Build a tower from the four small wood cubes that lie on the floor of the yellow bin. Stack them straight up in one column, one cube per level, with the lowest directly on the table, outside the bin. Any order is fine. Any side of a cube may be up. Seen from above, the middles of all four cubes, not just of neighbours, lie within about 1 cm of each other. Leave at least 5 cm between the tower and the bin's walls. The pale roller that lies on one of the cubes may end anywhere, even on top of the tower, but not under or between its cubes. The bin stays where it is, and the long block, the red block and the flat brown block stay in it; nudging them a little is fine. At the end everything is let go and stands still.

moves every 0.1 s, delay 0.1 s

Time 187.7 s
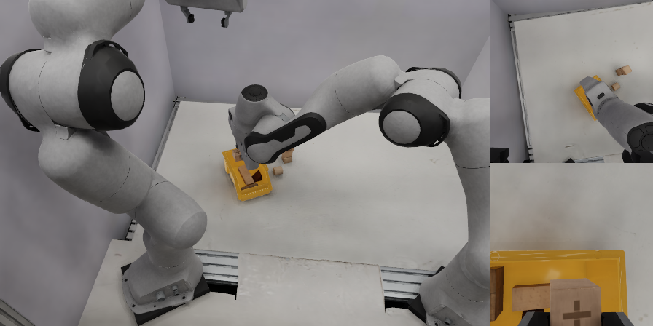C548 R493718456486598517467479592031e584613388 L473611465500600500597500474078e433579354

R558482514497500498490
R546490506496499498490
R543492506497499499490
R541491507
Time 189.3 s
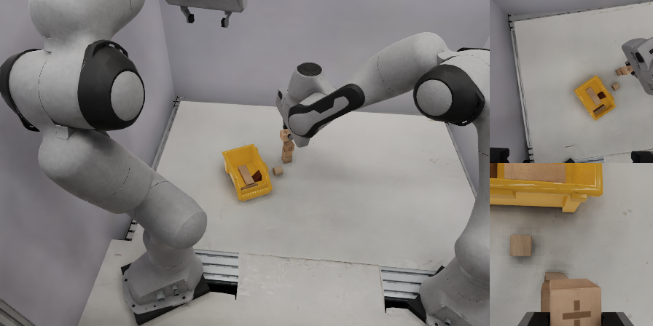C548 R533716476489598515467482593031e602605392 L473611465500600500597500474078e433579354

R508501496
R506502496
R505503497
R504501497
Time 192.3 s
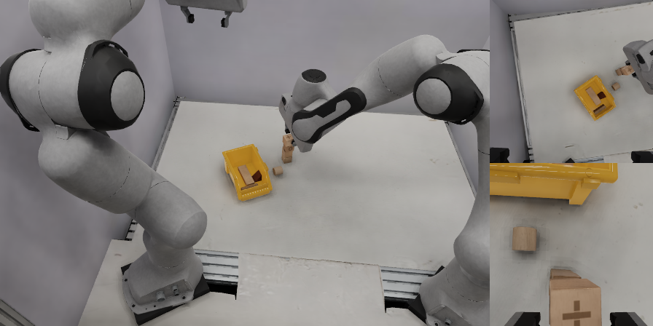C548 R535721474487598514467483593044e603606394 L473611465500600500597500474078e433579354

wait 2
R500499501
R500497500
R501488499
R502480498
R495468496499501498500
R489458493497502496500
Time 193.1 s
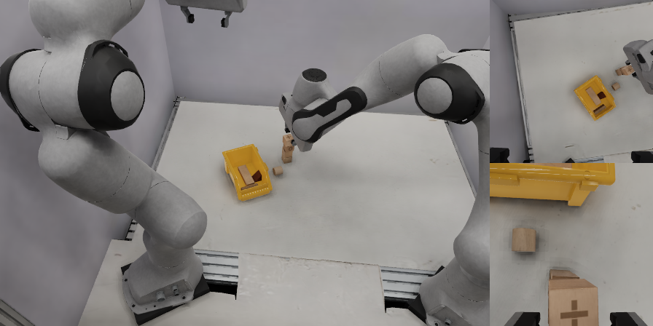C548 R534719475486598514467482593044e603605393 L473611465500600500597500474078e433579354

R478463484495504495500
R468471478493505494500
R460482472493506494500
R469491477494506494500
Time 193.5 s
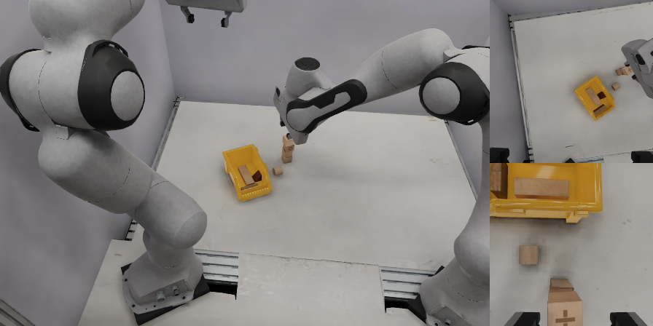C548 R528711472489599512467485593044e603603391 L473611465500600500597500474078e433579354

R468496478494506494500
R467499481494507494500
R463500481494507494500
R458501480494507494500
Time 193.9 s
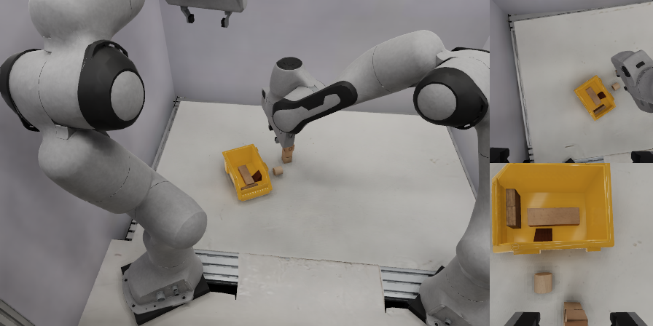C548 R518709465492599507469491595044e598604389 L473611465500600500597500474078e433579354

R455502478494507493500
R462502482494507494500
R466512485495506495500
R470521488496505495500
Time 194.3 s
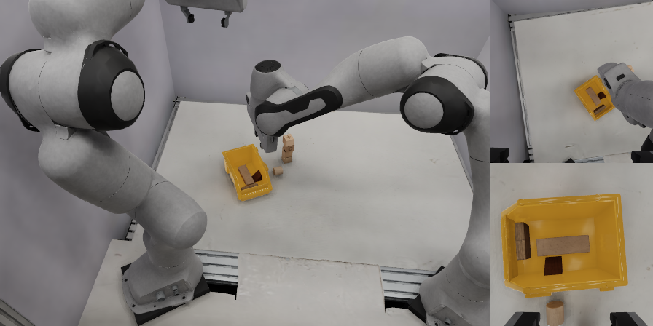C548 R507710459496600503472496596044e592608389 L473611465500600500597500474078e433579354

R478533492497505496500
R485541496498504496500
R491543499499504496500
R494542503501503497500
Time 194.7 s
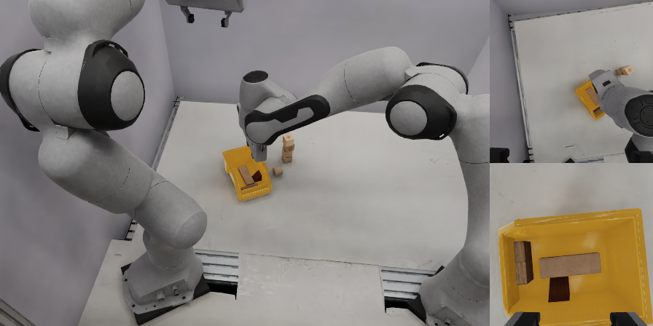C548 R501721455498600498474501596044e587615392 L473611465500600500597500474078e433579354

R495535506502503498500
R496529506503503498500
R498520507503503498500
R499514507504502497500
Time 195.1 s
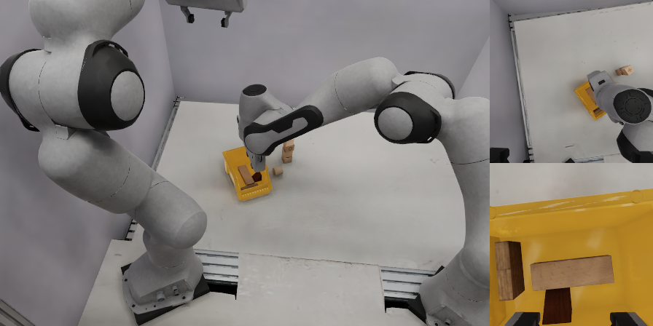C548 R501730455498600497474503597044e585620394 L473611465500600500597500474078e433579354

R502508507504502497500
R504504507504502497500
R506501507504502498500
R508500507504501498500
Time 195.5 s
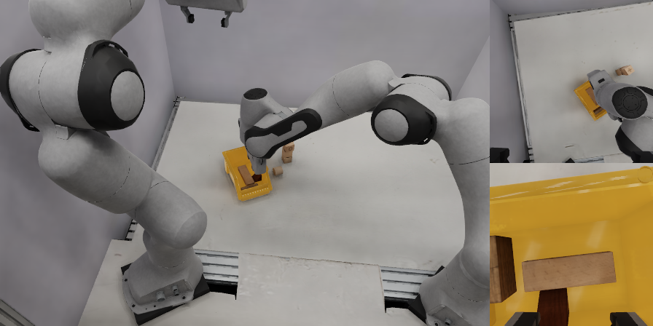C548 R502734456498600497475502597044e584622395 L473611465500600500597500474078e433579354

R510499506503501498500
R512499505503501497500
R511499504503501497500
R512499503503500498500
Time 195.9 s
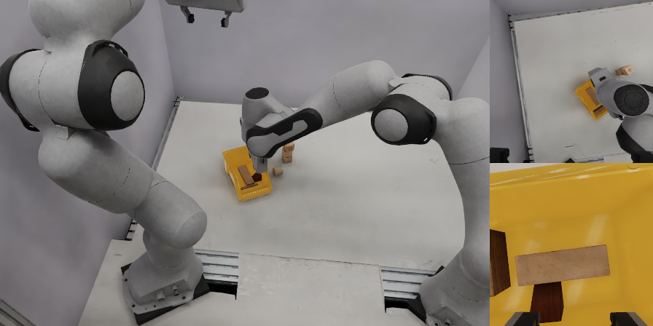C548 R503734458498600498476502597044e584622396 L473611465500600500597500474078e433579354

R513498503503500498500
R514498502502500498500
R514497502502500497500
R512496501502500497500
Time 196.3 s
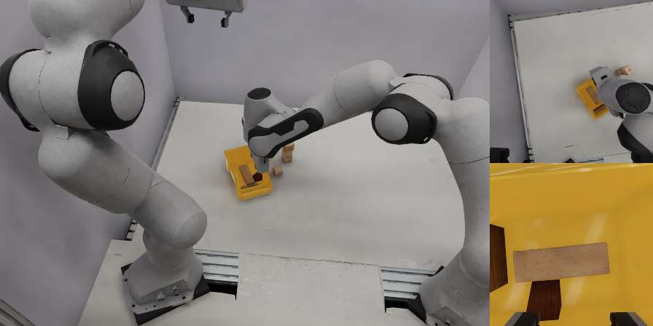C548 R504735459498600498477502597044e585623396 L473611465500600500597500474078e433579354

R510495500502499498500
R509494499502499498500
R508494499502499498500
R508494499502499498500
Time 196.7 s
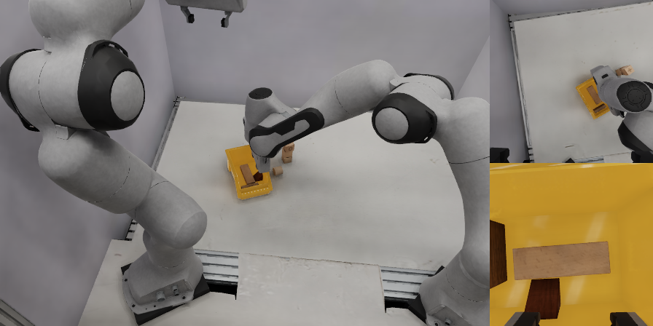C548 R505735459498600498477502597044e585622396 L473611465500600500597500474078e433579354

R507494499502499498500
R506495499
R503496499
R501498499
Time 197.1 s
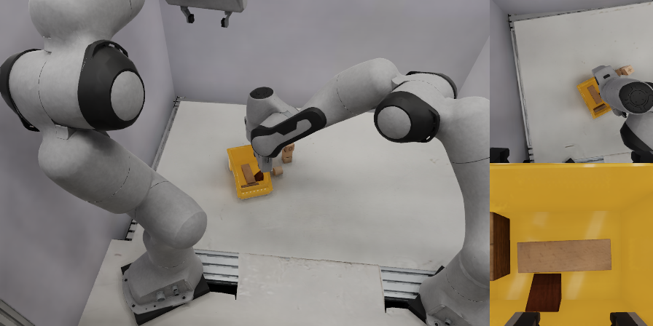C548 R507734459499600499476501597044e586621396 L473611465500600500597500474078e433579354

hold
R498502499
R498502500
R498502500
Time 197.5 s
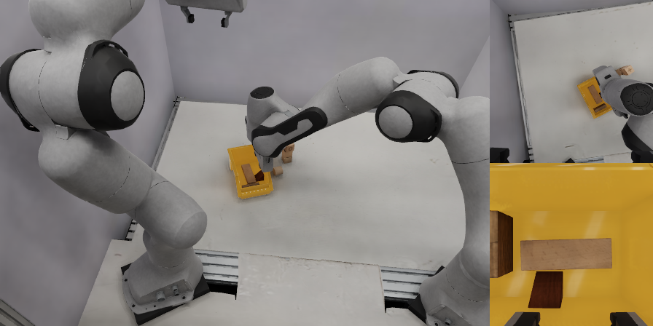C548 R508733459500600500476500597044e586620395 L473611465500600500597500474078e433579354

R498501501
R498501501
R499501501
R499501501
R499501501
R498501501
R498501501
R498501501
R498501501
R498501501
R498501501
R498501501
R495495498
R491488495
R491475493
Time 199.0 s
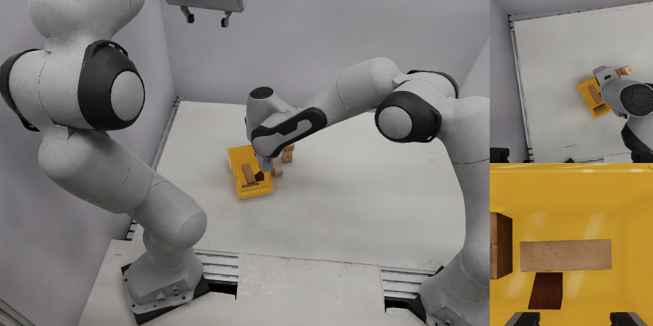C548 R507733459500600500476500597044e586619394 L473611465500600500597500474078e433579354

R493464492
R500446491
R507432490
R521427492498500498500
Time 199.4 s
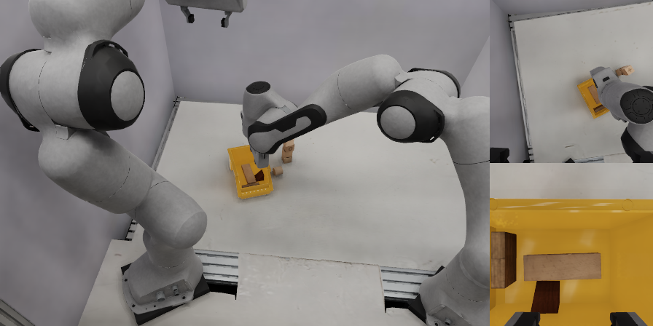C548 R503725459498600502476497597044e586617393 L473611465500600500597500474078e433579354

R534427492497501498500
R548444493496500498500
R557460494495499498500
R556475493495498499500
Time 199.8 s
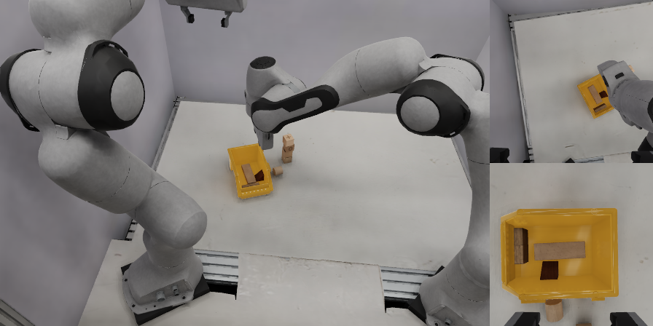C548 R510704461499600504478496597044e593606388 L473611465500600500597500474078e433579354

R551485491495498499500
R543489489495497499500
R536490488496497500500
R527491487496497501500
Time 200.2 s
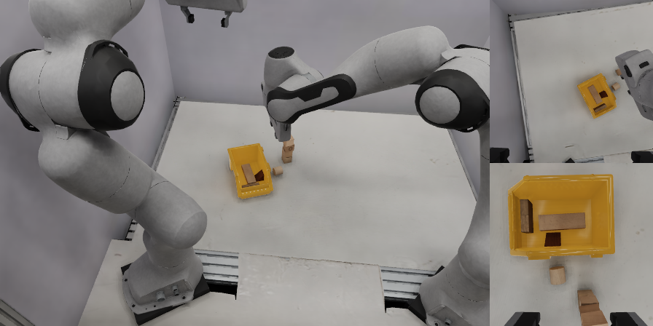C548 R521702463501600503479497598044e598601385 L473611465500600500597500474078e433579354

R523491487496497501500
R521492488497497501500
R519492489497497501500
R519493490497497501500
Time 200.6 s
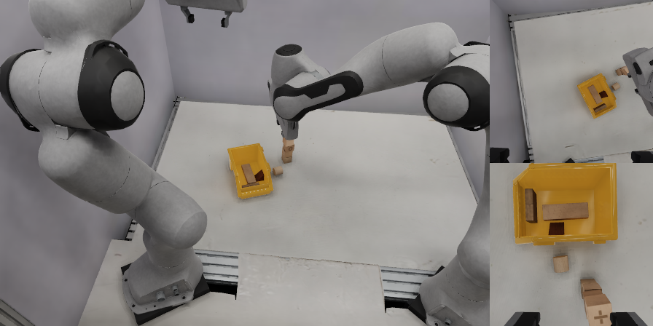C548 R526700463501600502479498598044e601599384 L473611465500600500597500474078e433579354

R516494490497497501500
R516494490497497502500
R516494490497497502500
R516494490497497502500
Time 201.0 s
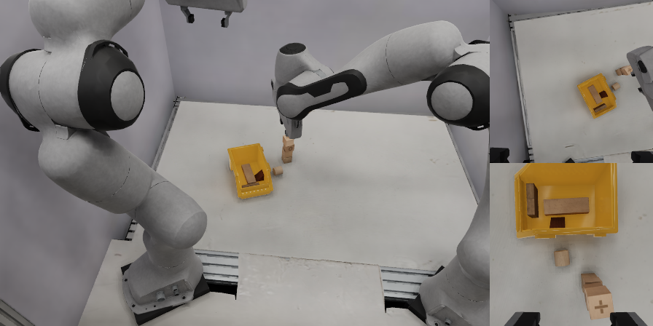C548 R529700463501600502479498598044e602598384 L473611465500600500597500474078e433579354

R514494490498497501500
R511495489498497501500
R509496489498497501500
R508496489498497502500
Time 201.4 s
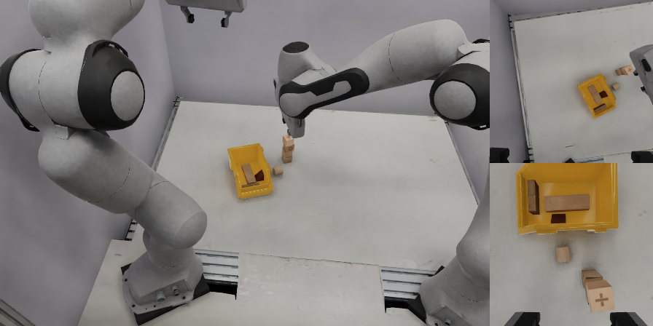C548 R530699464501600502479498598044e603597383 L473611465500600500597500474078e433579354

R508496489498497502500
R507496491498498502500
R505497493
R503498496
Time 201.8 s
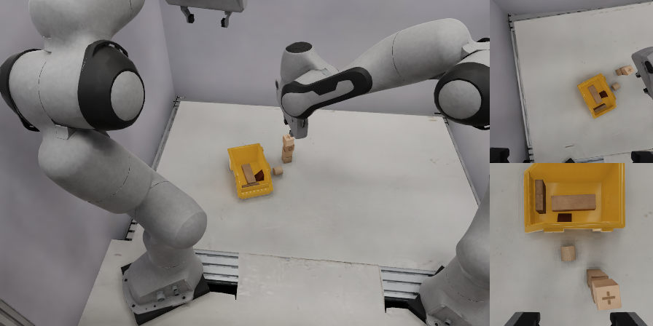C548 R532698461500600500477500597044e604596382 L473611465500600500597500474078e433579354

hold
hold
R498502501
R498501502
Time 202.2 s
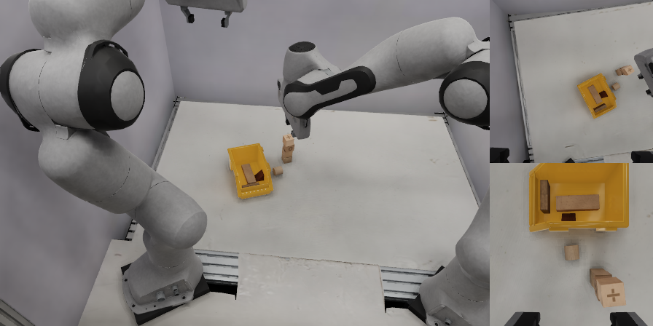C548 R532698460500600500476500597044e605594381 L473611465500600500597500474078e433579354

R498501502
R498501502
R498501502
R498501502
R498501502
R498501502
R498501502
R498501502
R498501502
R498501502
R498501502
R499501501
hold
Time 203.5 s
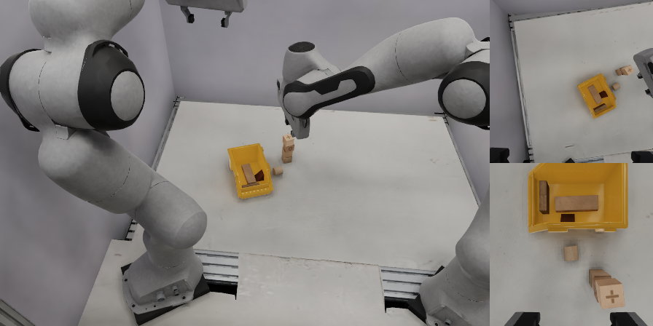C548 R532698461499600500476500597044e605595381 L473611465500600500597500474078e433579354

hold
hold
hold
hold
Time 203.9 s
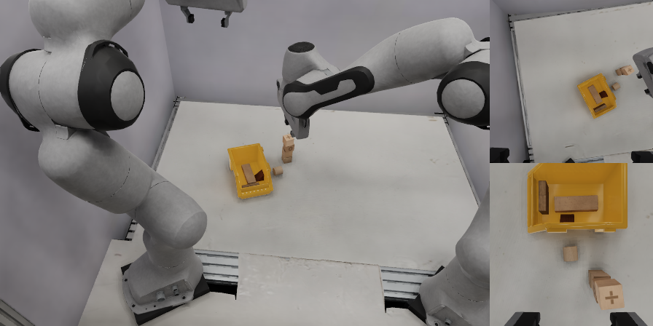C548 R532698461499600500476500597044e605595381 L473611465500600500597500474078e433579354

hold
hold
hold
hold
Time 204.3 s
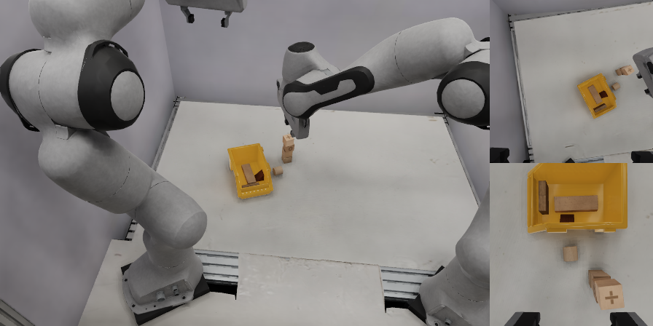C548 R532698461499600500476500597044e605595381 L473611465500600500597500474078e433579354

hold
hold
hold
hold
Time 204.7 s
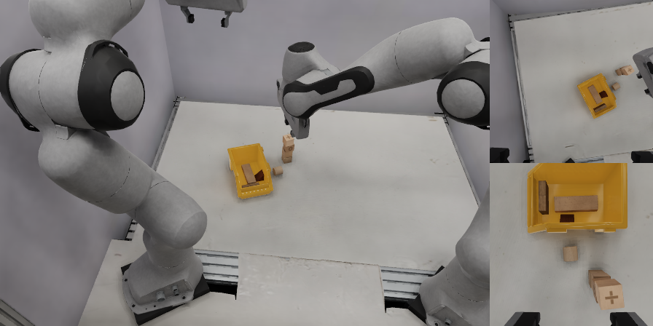C548 R532698461499600500476500597044e605595381 L473611465500600500597500474078e433579354

done
